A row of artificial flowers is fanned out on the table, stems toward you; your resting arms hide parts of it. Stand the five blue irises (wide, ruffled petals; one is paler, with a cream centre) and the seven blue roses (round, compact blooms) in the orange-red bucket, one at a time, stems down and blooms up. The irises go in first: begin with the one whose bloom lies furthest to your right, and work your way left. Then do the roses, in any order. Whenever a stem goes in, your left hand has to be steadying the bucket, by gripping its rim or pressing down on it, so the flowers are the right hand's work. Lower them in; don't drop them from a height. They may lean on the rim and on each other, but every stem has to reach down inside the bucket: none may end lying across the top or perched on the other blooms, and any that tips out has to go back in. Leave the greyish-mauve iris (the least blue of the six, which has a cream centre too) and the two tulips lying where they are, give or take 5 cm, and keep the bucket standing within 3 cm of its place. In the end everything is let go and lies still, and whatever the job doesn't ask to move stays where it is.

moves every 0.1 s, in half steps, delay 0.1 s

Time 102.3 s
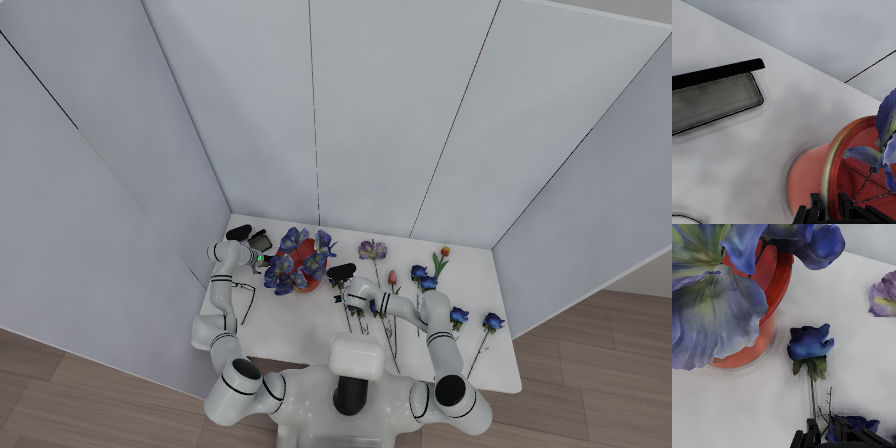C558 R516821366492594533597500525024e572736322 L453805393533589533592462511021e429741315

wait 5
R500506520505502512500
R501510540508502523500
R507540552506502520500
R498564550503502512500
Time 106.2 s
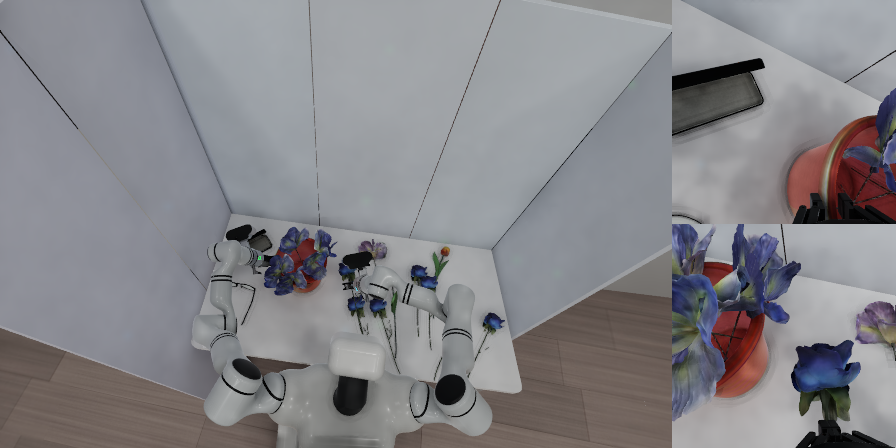C558 R521810375479590537596512525001e587727324 L453805393533589533592462511021e429741315

R533410505521506506499
R531384513527508510499
R513372535533512511499
R496376549537514513499
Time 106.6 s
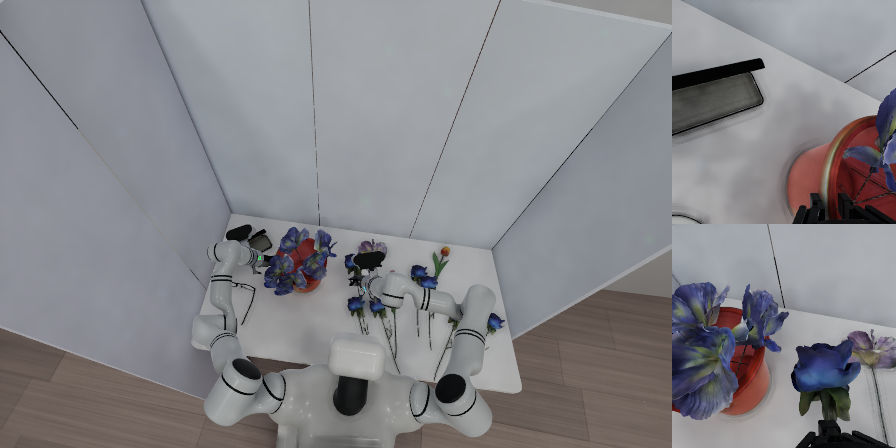C558 R525791375476582551597515521001e596723323 L453805393533589533592462511021e429741315

R471376557537512515499
R461382560535512515499e468472523
R447384561535510515499e456474526
R441386561537508515499
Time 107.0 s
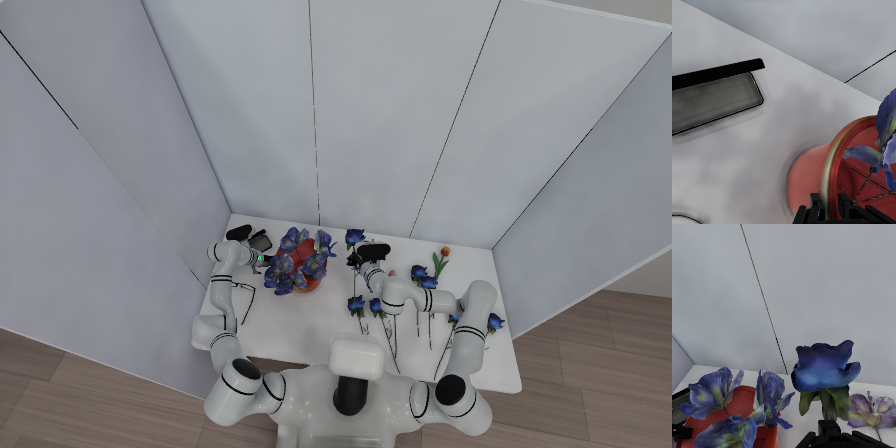C558 R521766387475564573597520515001e593718325 L453805393533589533592462511021e429741315

R437390562535508515499
R435394560533506513499
R427396563535502513499
R421398563537500511499
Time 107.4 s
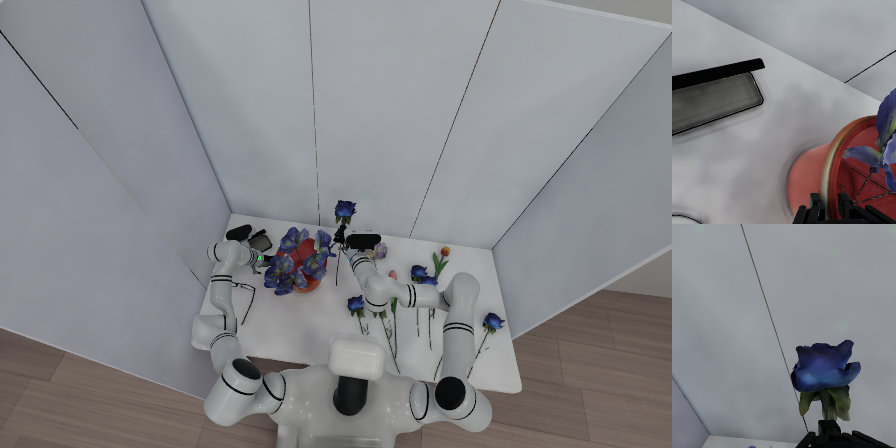C558 R510744401476541588595526514001e582716329 L453805393533589533592462511021e429741315

R413418560537498505499
R403432559538496503499
R404478547532494497499
R409514536525492492499e423518489
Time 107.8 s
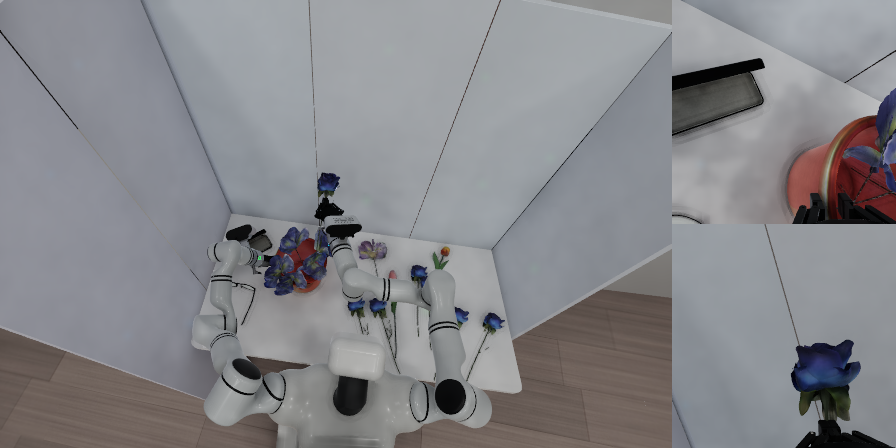C558 R495729416476515596595525520001e568717330 L453805393533589533592462511021e429741315

R421562519517490488499
R433584510515490487499
R453604494507494491499
R471604485503496494499
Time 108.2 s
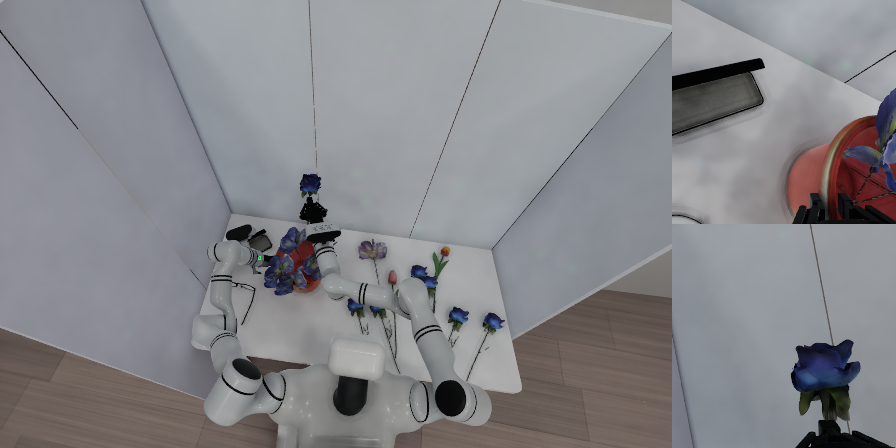C558 R483741421473505596595516526001e556723327 L453805393533589533592462511021e429741315

R486602477487492487499e493516491
R496602474470490479499e517488511
R509590483466492477499
R511588485466492479499
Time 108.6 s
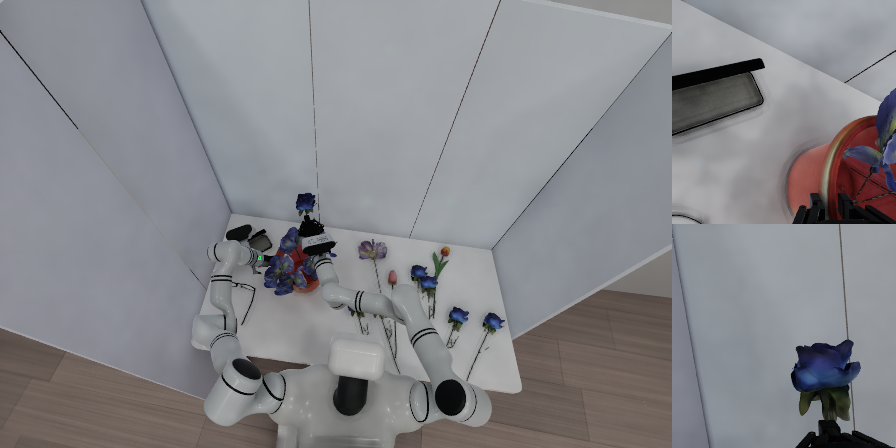C558 R481762417470520593595508529001e554727325 L453805393533589533592462511021e429741315

R506588481466492479499
R506584481468492479499
R503570484472492482499
R503558488479494486499e484478503
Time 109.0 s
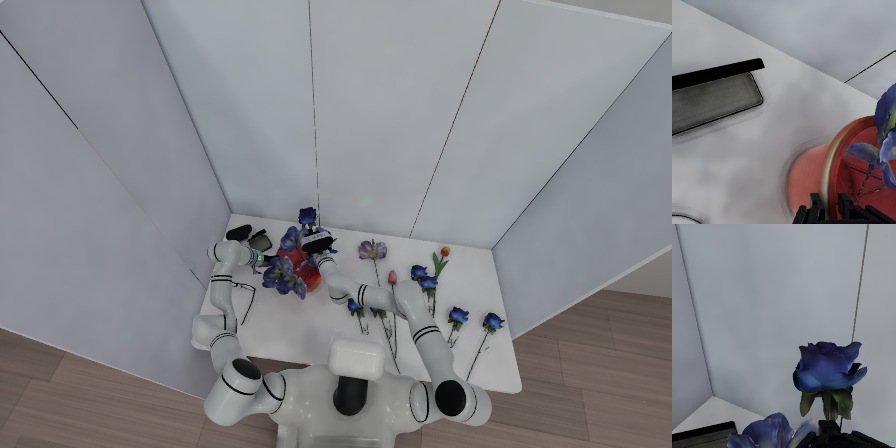C558 R483780414470546584594500534001e555723326 L453805393533589533592462511021e429741315

R501544490483496489499
R501540488485496491499 L496500500
R501532486490500497499 L494502501
R500528482492502499499 L494502501
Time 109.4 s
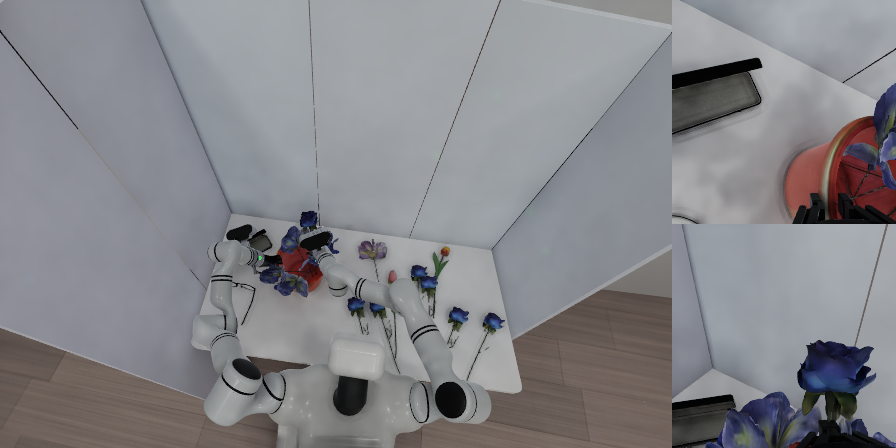C558 R484785414471554579593496537001e552720327 L453804393534588533591461511021e429741315

R498528480494500499499 L494500501
R498526482494500499499 L494500501
R498526482494500499499 L494502501
R498526482494500499499 L494502501
R498526482494500501499 L494500501
R498526482494500501499 L494500501
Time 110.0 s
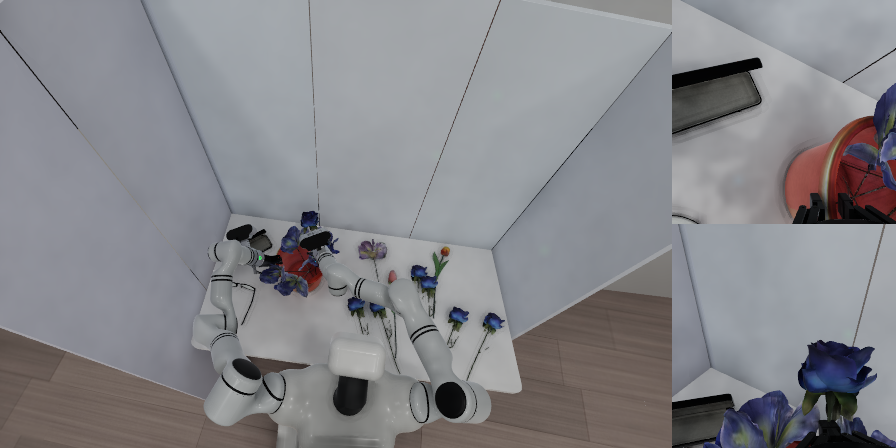C558 R484785414472555579593497536001e551720327 L453804393534588533591461511021e429741315

R496494500498502500499 L494502501
R494464519502504502499 L494502501
R486442523508504503499 L494500501
R480434524510504503499 L496500500
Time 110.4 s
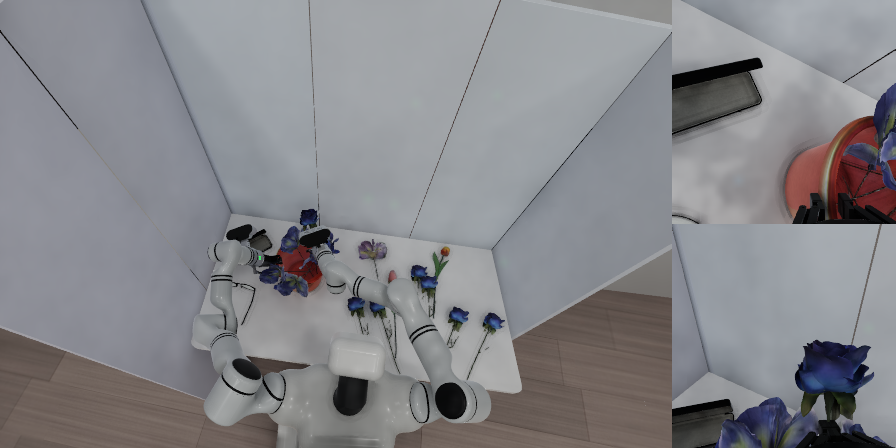C558 R484782416473554580594498534001e550718326 L453804393533588533591461511021e429741315

R475428518514510505500 L496500500
R471420513519516506500 L496500500
R459422490519514506500 L496500500
R456424476519514506500 L496500500
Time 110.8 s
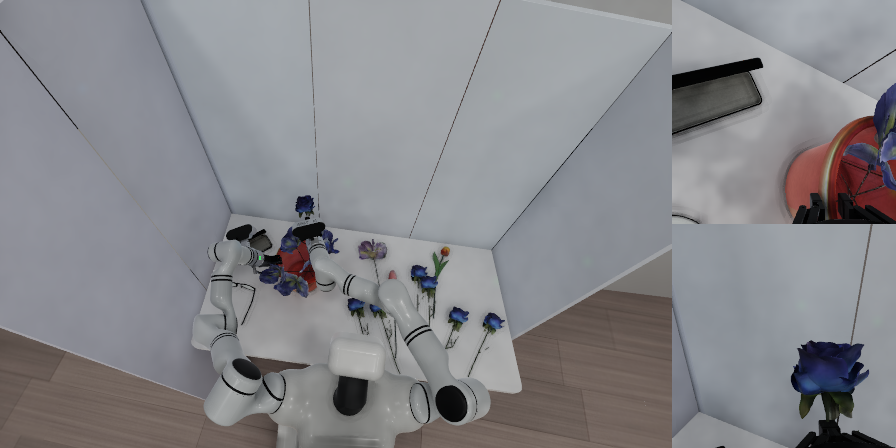C558 R480766420479544587597499524001e543714324 L453804393533588533591461511021e429741315

R456434458516512505500
R455444444514508503500
R464460451510504501500e464474477
R473470462506502499500e470476481
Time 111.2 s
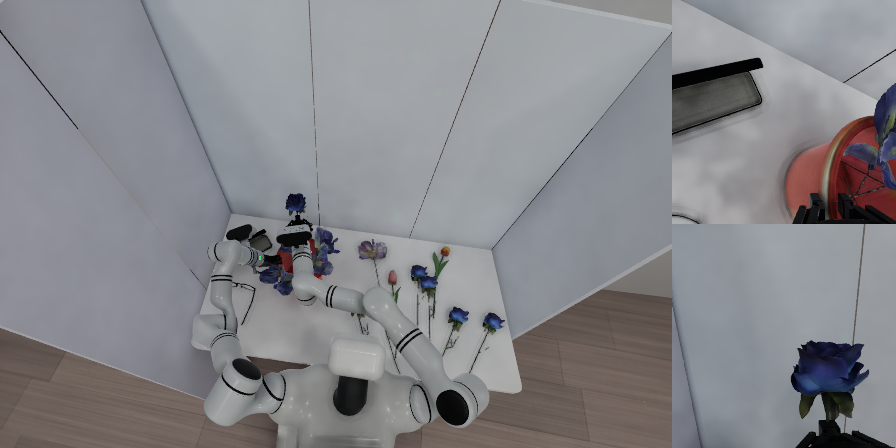C558 R473754413485534593599501515001e534711320 L453804393533588533591461511021e429741315

R486482479
R493492493
hold
hold
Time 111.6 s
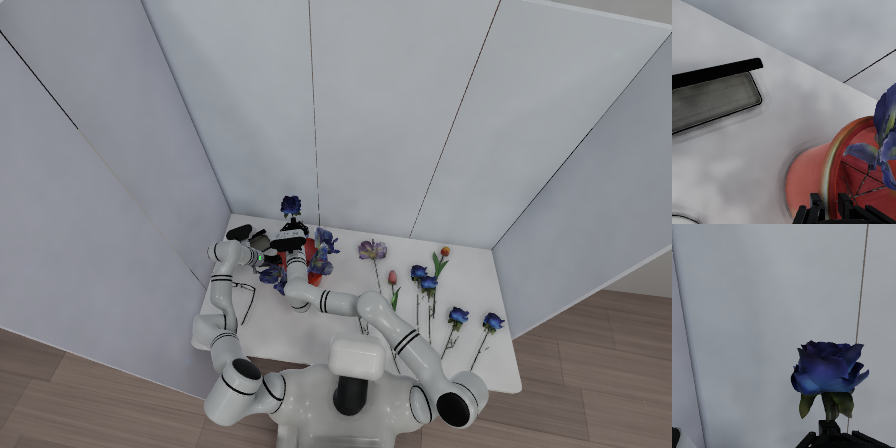C558 R471751409486532594599500515001e532709319 L453804393533588533591461511021e429741315

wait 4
R505512486503494508500
R512524475506488518500
R518554476495490510500
R512568479484494503500
R492584473472494500500
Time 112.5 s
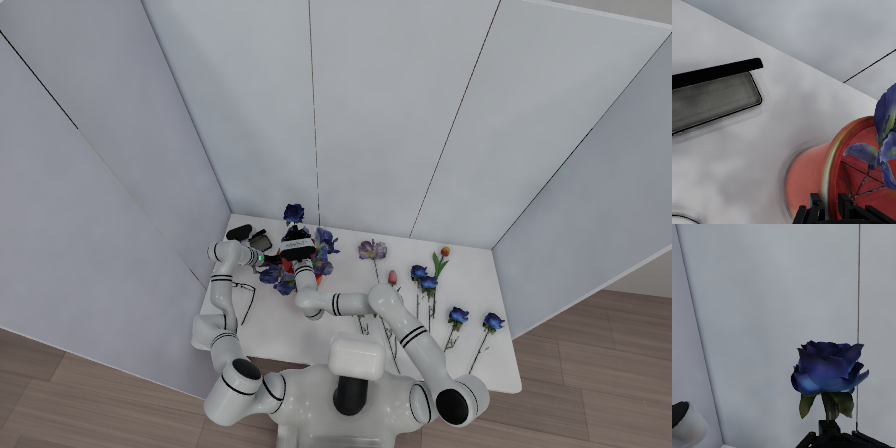C558 R472758404477532592597508521001e538710323 L453804393533588533591461511021e429741315

R486590475467496495500
R482588473465498495500
R477588468465496495500
R475576470472496496499
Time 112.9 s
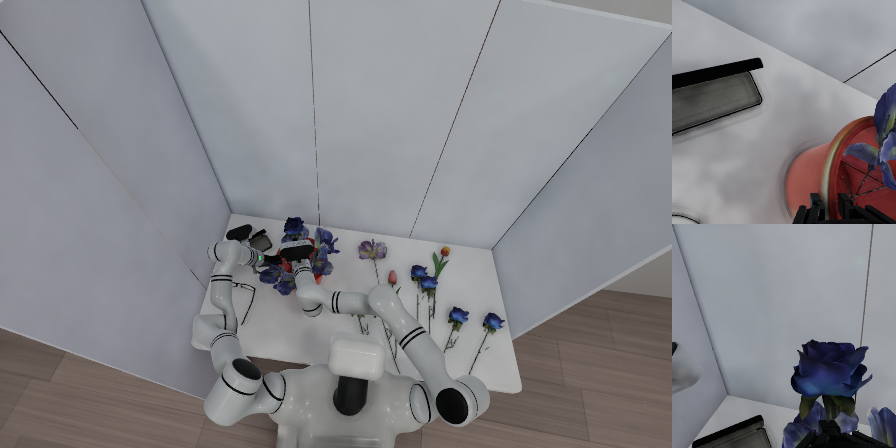C558 R470775400477552582597509521001e538713322 L453804393533588533591461511021e429741315

R480562474478498498499
R482548475482498500499
R484542479484498499499e479502484
R489526485490498501499e485498489
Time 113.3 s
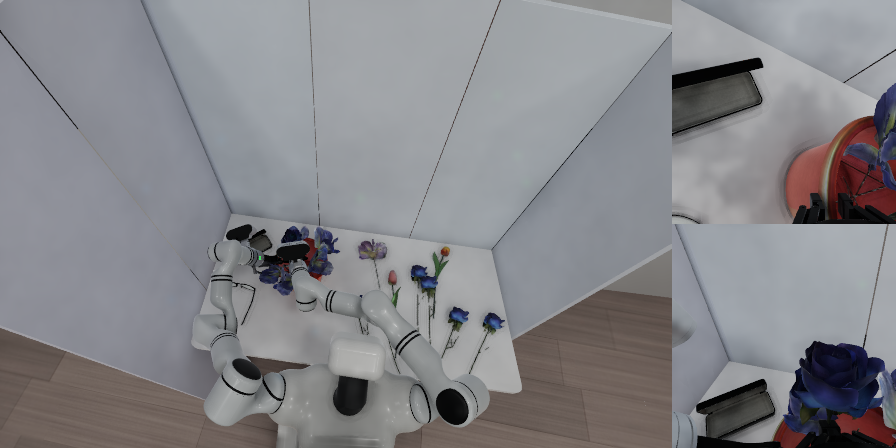C558 R468786397478564574597510520001e534715319 L453804393533588533592461511021e429741315

R489510489
R494504495
R496502496
R496502496
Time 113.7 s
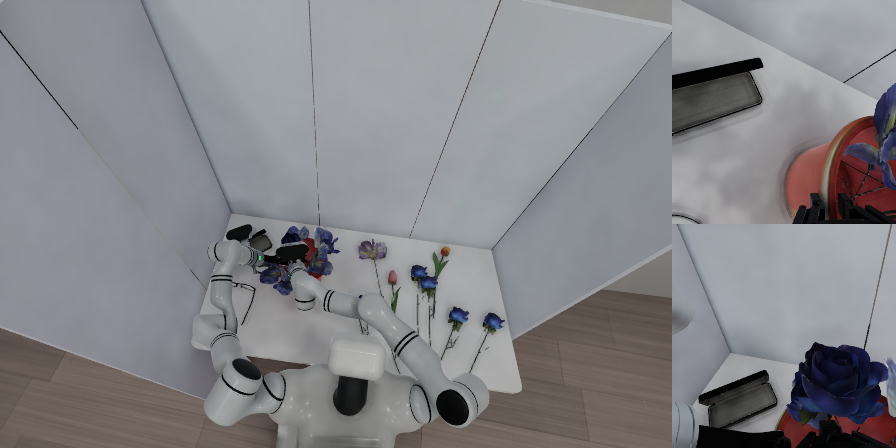C558 R467788396478566572597511520001e532715318 L453804393533589533592461511021e429741315

R496502496
R496502496
R498502496
hold
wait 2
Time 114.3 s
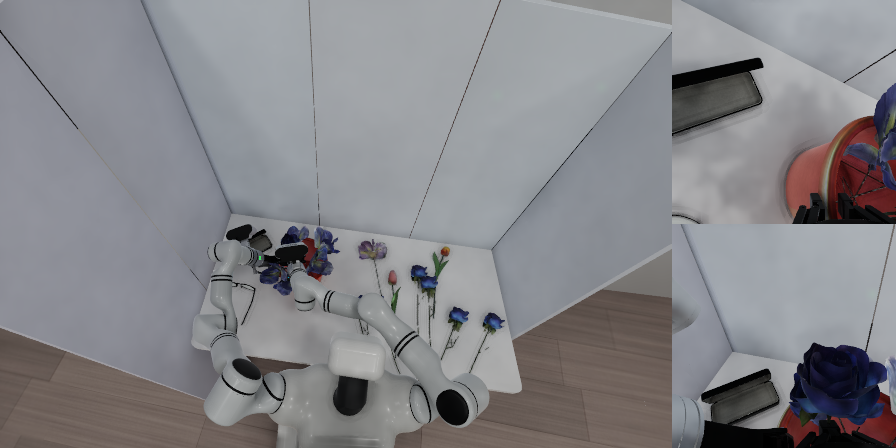C558 R466788395477566572597511521001e532715318 L453804393533589533592461512021e429741315

hold
R502500502500500500520
R500500500500500500520
R502498500502500498515
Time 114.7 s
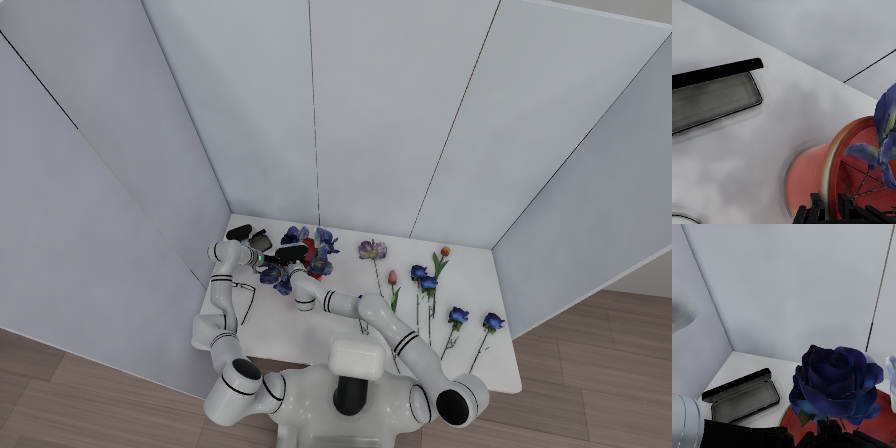C558 R466788395477566571597512521010e532715318 L453804393533589533592461512021e429741315

R504496498
R510486471498500498500
R520476448494500497500
R535464443494500497500
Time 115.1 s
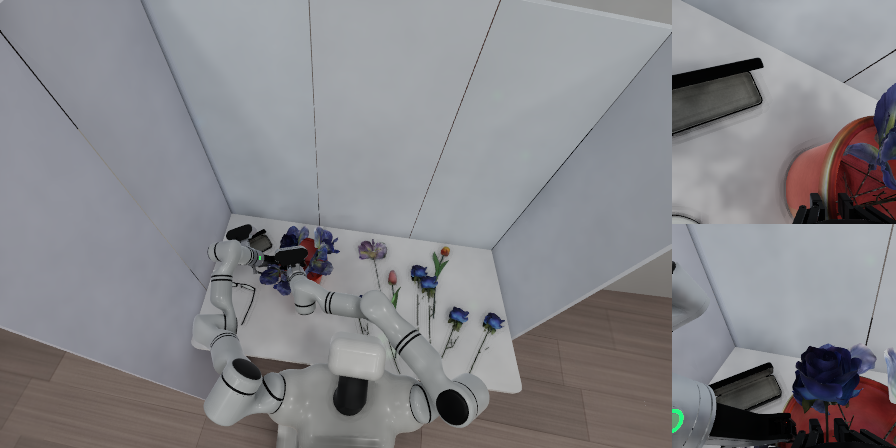C558 R467787389477568570597511522019e534712320 L453804393533589533592461512021e429741315

R543458438496502498500e536438527
R565450444492502497500e553428530
R584442449487500493500
R605466465479504492500
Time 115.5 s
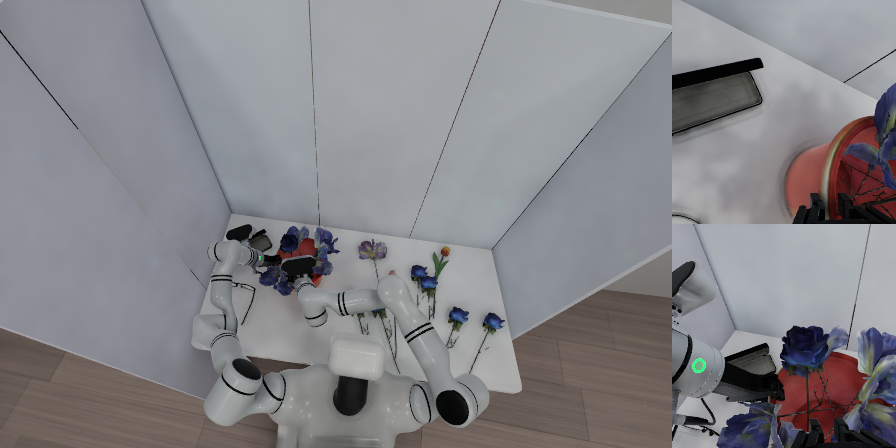C558 R476779375478573564597510522019e544701326 L453804393533589533592461512021e429741315

R615500466471504490500
R615540460465504489500
R606564453463502489500
R595582443461500487500
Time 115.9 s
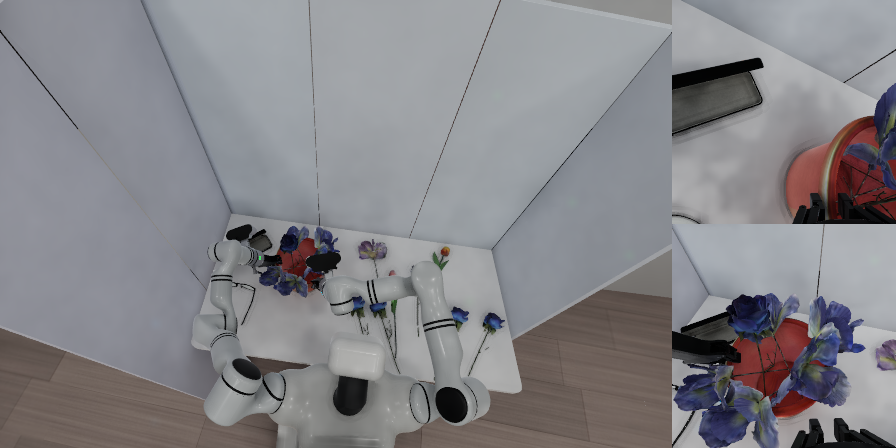C558 R498782365484587547598507519019e561696331 L453804393533589533592461512021e429741315

R591588444461500487500
R590592446459500486500
R594592452457500486500
R587590458457500486500
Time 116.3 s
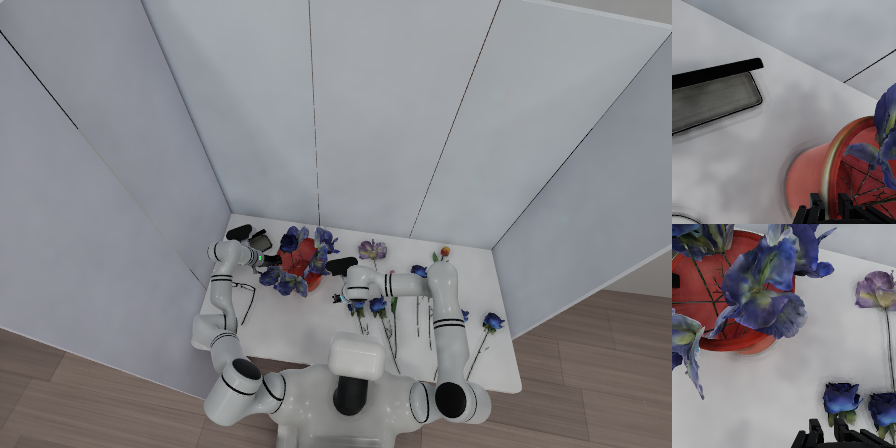C558 R517800355493598521598503520019e571703332 L453804393533589533592461512021e429741315

R581592461459500486500
R553574467469500491500
R532556471479502494500
R511528485490500497500
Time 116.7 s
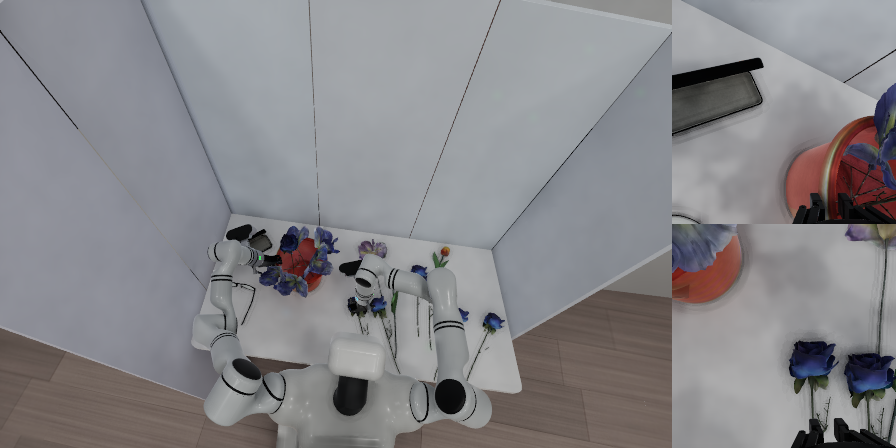C558 R531816349501600496598500521019e574713331 L453804393533589533592461512021e429741315

R503510492
hold
hold
hold
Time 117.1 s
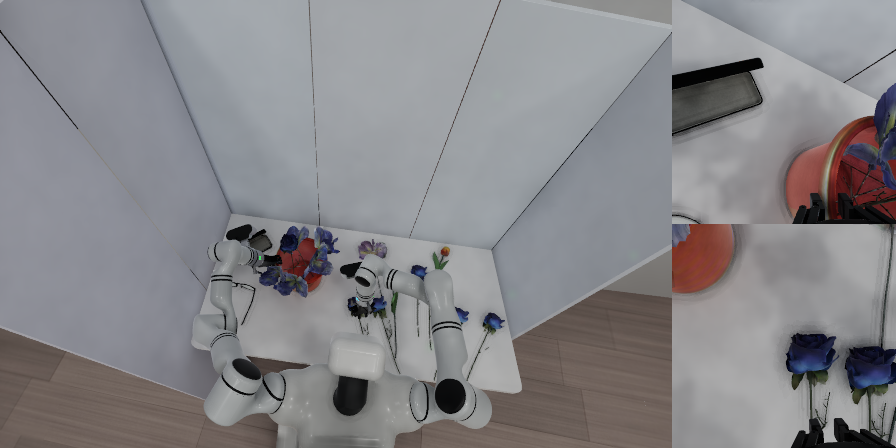C558 R532818348502600493598499520019e572716330 L453804393533589533592461512021e429741315

R497520506
R493540515
R491562511
R492576505498498502500
R496570496
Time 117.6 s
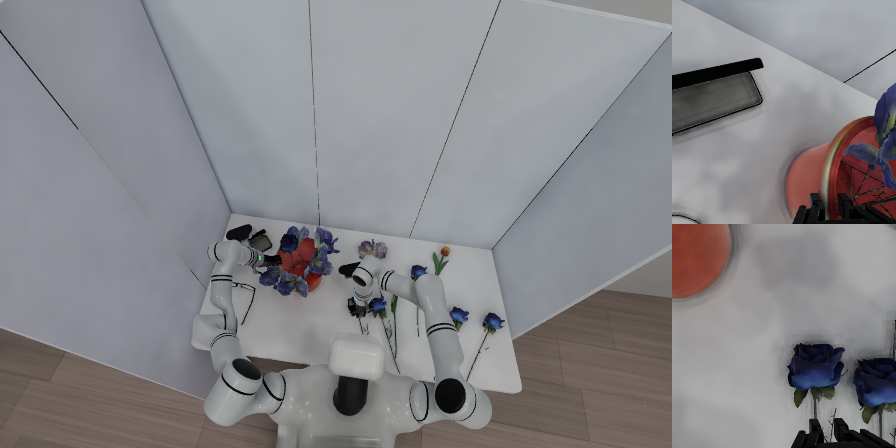C558 R530827351502600494598500521019e568721329 L453804393533589533592461512021e429741315

R499560490
R499546492
R499538494
R500522496500500500481
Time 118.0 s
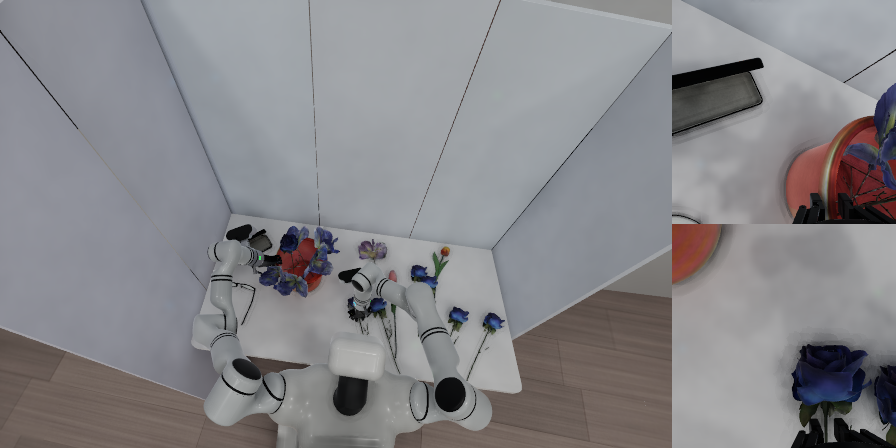C558 R530838350501600493598500521019e564729326 L453804393533589533592461512021e429741315

R499510494500500500481
R500502498500500500490
hold
hold
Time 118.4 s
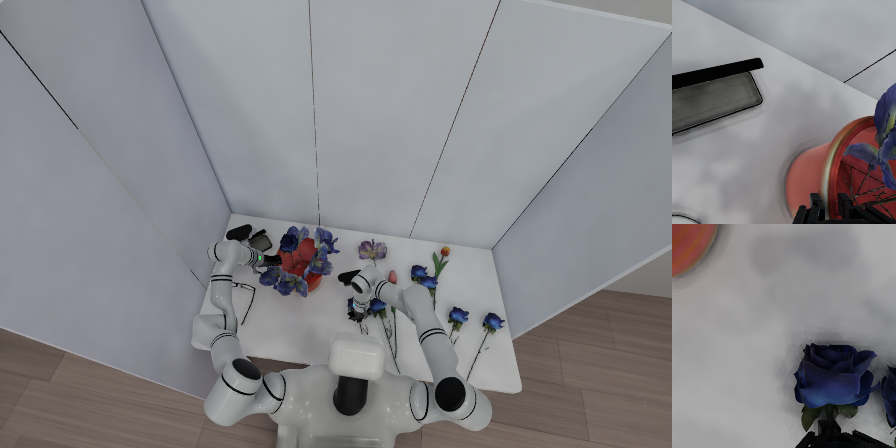C558 R530840350501600493598500521002e563729326 L453804393533589533592461512021e429741315

hold
R502474500
R502448500
R505410510
R505388512
R505392512
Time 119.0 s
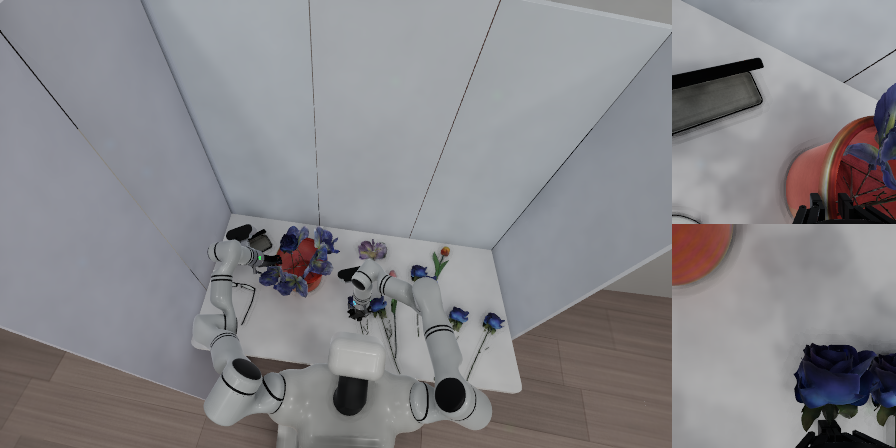C558 R529827348501600492598501522002e568723329 L453804393533589533592461512021e429741315

R507406511
R505446508
R503480508
hold
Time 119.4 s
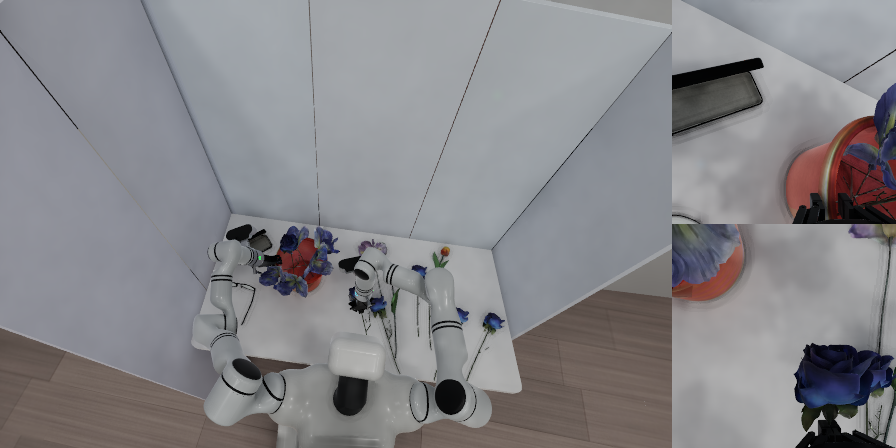C558 R530813350501600493598501522002e572712331 L453804393533589533592461512021e429741315

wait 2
R489470511512500503498
R478444522523498508498
R464412545535496513498
R457392560544498516498
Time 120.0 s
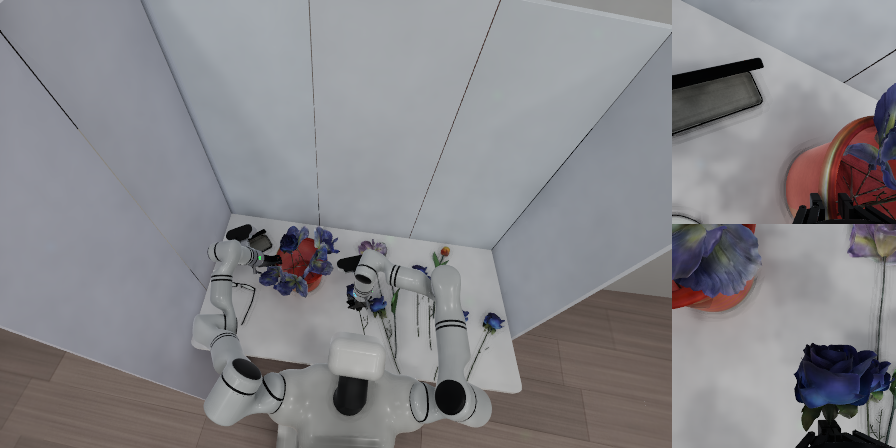C558 R527805352497600503598502522002e575707331 L453804393533589533592461512021e429741315

R447382565550494518498
R449382565552496518498
R445382565552496518498
R443382565550494518498
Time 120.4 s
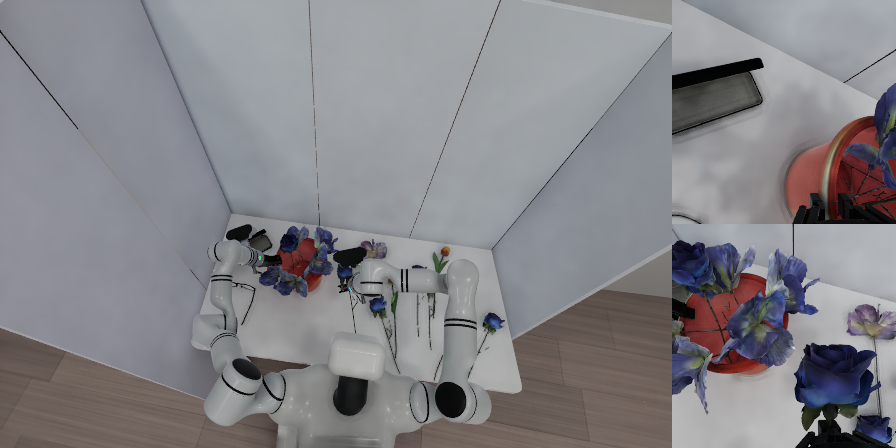C558 R516782363485592536597506525002e579694331 L453804393533589533592461512021e429741315

R439384560550494518498
R439384558550496520498
R435388556548496518498
R432388554548496518498
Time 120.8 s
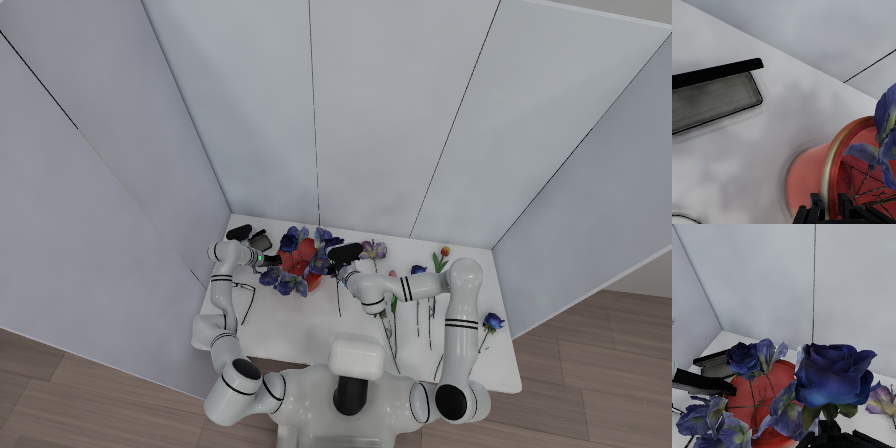C558 R504759376473571564595510529002e577687329 L453804393533589533592461512021e429741315

R420396545548494518498
R413406542546494518498
R404436532541492514498
R402464525539490511498
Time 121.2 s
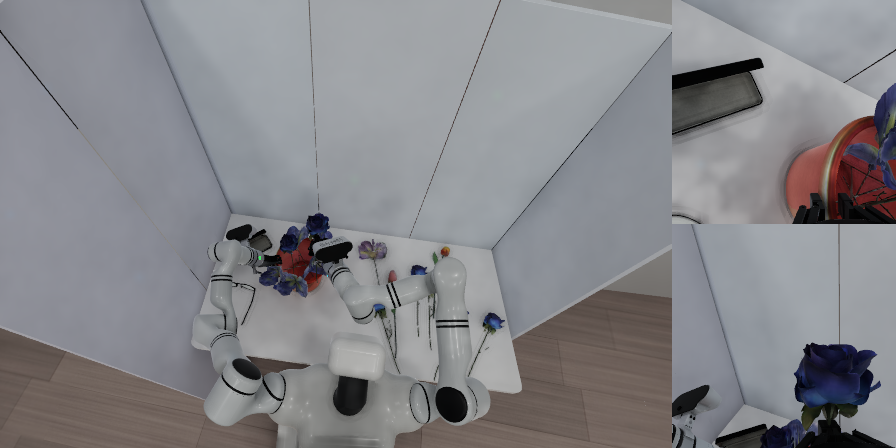C558 R489738386463542583593512535002e567688330 L453804393533589533592461512021e429741315

R403514517535488505498
R407546514534488503498
R432574502522490500498
R455582494512492499498
